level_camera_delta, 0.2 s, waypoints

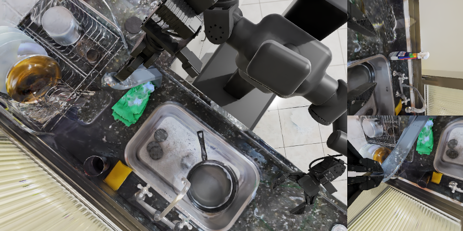R -145 662 195, -64 72 -27, -24 -53 -81, 9. L 393 980 -210, -77 25 -59, -61 0 80, 108. Camera 1141, 0 99 13, 100 0 0

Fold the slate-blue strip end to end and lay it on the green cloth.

R495512495499499499491
